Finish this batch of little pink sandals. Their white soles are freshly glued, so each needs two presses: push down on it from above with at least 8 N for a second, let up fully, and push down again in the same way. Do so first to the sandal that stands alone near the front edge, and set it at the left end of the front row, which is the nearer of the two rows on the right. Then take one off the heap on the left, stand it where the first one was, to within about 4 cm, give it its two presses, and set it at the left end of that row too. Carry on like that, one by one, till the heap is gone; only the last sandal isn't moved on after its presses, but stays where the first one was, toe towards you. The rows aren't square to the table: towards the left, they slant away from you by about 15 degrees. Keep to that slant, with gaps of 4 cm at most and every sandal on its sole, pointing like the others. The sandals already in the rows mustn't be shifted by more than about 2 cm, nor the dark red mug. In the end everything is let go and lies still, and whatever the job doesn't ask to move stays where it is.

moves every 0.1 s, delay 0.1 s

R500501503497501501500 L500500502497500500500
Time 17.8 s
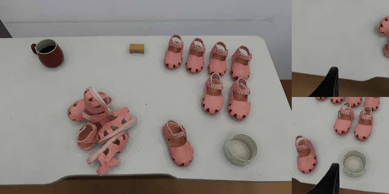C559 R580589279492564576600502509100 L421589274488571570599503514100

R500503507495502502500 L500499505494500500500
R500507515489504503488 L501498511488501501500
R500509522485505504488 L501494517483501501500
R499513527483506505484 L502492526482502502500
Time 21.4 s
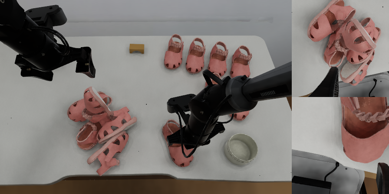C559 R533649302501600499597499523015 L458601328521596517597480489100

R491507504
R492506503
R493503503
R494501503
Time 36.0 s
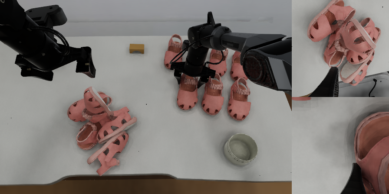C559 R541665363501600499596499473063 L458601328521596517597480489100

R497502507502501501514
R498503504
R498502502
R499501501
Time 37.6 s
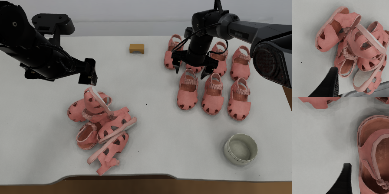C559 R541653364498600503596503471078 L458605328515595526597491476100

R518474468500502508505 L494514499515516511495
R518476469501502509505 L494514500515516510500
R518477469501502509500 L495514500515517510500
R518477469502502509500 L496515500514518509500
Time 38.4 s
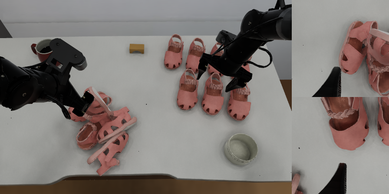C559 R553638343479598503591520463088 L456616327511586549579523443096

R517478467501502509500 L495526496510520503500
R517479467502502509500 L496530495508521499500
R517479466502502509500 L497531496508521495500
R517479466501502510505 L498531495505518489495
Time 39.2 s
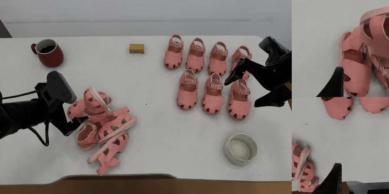C559 R565625326462592511581538456095 L454633327540575554555527421091

R505490477499499506500 L501512493499504488500
R503491479498499506500 L501510493499504489500
R500494483498498504500 L501505495499503493500
R499495485498498503500 L501504498500502492500
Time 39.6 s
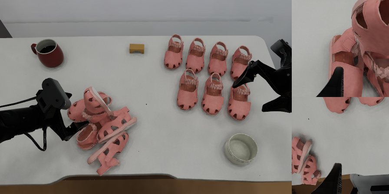C559 R568622322458590511579542455095 L454637325550570551555519419091

R499495486499498503500 L500505499500501491500
R499495486499498504500 L500506498500501489500
R499495486499498504500 L500506498500502489500
R498497488498498503500 L501503498500501492500
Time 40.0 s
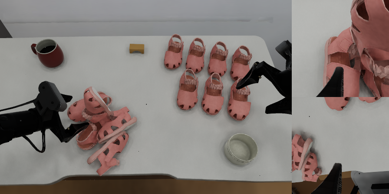C559 R569621320456589512578544455095 L454639325557565550556514418091

R496498490498498502500 L501502498500501492500
R496498491498498502500 L501503498500501492500
R496499491498498502500 L501502498500501494500
R496499491 L501500498500501496500
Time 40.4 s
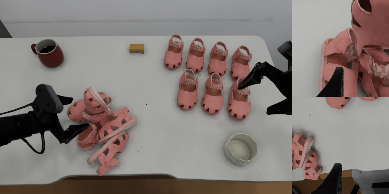C559 R570620319456589512577544455095 L454641325562561550557509418091

R496499492 L501498498
R496499493 L501498498
R498499496 L501498498
R499500498 L501498498
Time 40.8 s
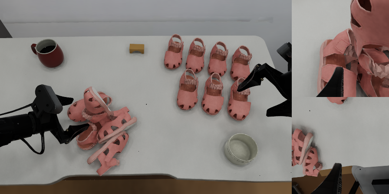C559 R569620318454588510577545455095 L454641325563560549556509418091

L500499498
hold
hold
hold
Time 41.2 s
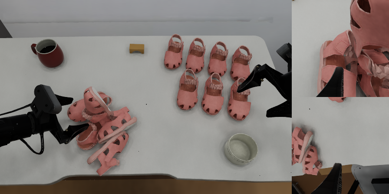C559 R569620317454588509577545455095 L454641325564559549556508418091

hold
L506504503500499501500
L512509506
L519516513
L523520518
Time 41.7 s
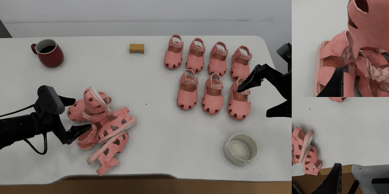C559 R569620317454588509577545455095 L456643325564559549556507418091

L522519519
L519516518
L512510513
L507505509
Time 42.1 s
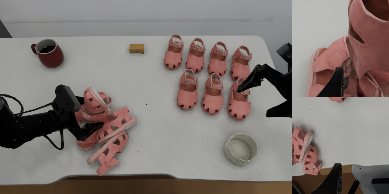C559 R569620317454588509577545455095 L463649330564560549556507418091

L503502505501499501460
L502500503501499501460
L501500503501499501460
L501500501500500501460
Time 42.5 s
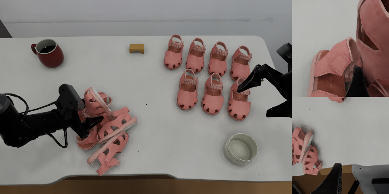C559 R569620317454588509577545455095 L464650331563560550557508418058

L502500501501500501460
L501500501500500500460
L501500500500500500460
L500495500
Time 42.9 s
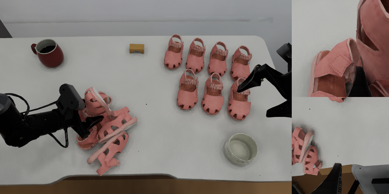C559 R569620317454588509577545455095 L464650332562560550557508419056

L499490500
L499477499
L498467499
L499468496
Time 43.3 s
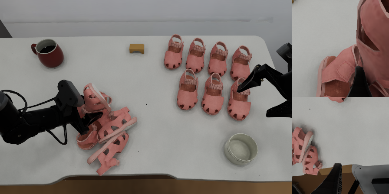C559 R569620317454588509577545455095 L463645333562559552558510419056

L499474495
L498486495
L498495494
L498500495
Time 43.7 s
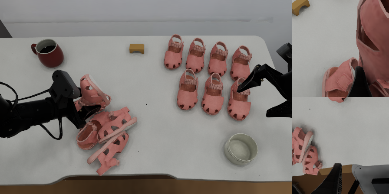C559 R569620317454588509577545455095 L464637333563558552558510419056

L498501496
L498500496
L498500496
L498500497
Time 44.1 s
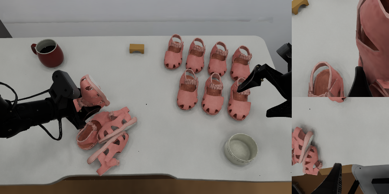C559 R569620317454588509577545455095 L464637333563559551557509419056

hold
hold
hold
hold
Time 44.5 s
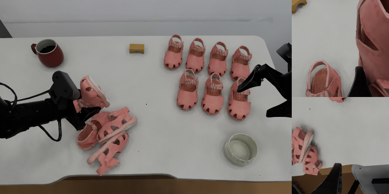C559 R569620317454588509577545455095 L464637332563559550557509418056

L502499500501502502490
L505499499502504504490
L512499498504509509490
L519500497506513512490
L524501496508516515490
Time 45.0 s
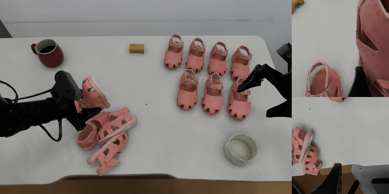C559 R569620317454588509577545455095 L465637331562562548553513416056

L524500498509517516490
L524499501510517517490
L523499503510516516490
L524500503510516516490
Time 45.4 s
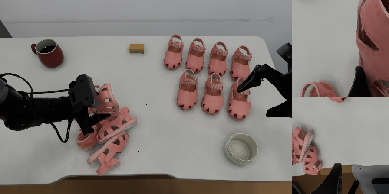C559 R569620317454588509577545455095 L473638328559570540531527409056

L524501503510516516490
L524501502510516516490
L524501502510516516490
L524501502510516516490
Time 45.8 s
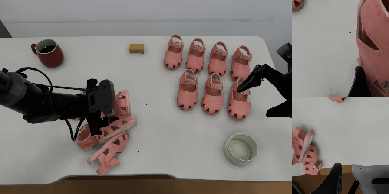C559 R569620317454588509577545455095 L481639326553577536506539408056

L525501503510516516490
L525501503509516516490
L525501502509516516490
L525502503510516516490
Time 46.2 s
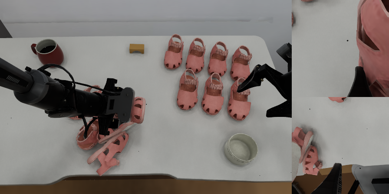C559 R569620317454588509577545455095 L488641326545583534482546413056

L525502504511517516490
L525504504511517516490
L525506503510516517490
L525507501509516517490
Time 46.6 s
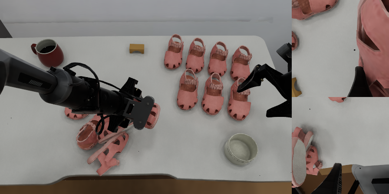C559 R569620317454588509577545455095 L496641326536586536456550425056

L525508499509516517490
L525509497508516517490
L525510496507517517490
L524511494506518518490
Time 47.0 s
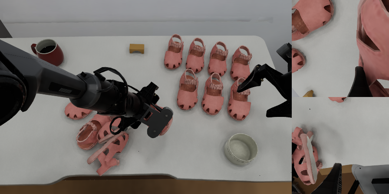C559 R569620317454588509577545455095 L503644326527588538435546440056

L523512493505517518490
L523512493506516518490
L524512495507516518490
L524511496508516517490
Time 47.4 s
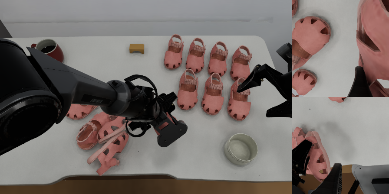C559 R569620317454588509577545455095 L510647324517590539417535457056

L524511497508517517490
L523511497508518518490
L523511497508518518490
L523512497508518518490
